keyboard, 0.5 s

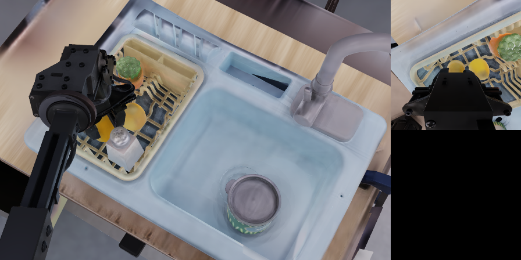R -120 660 280, -1 100 0, 85 1 53, 21. Camera 740, 0 93 38, 100 0 0

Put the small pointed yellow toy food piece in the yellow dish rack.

> f1 z11
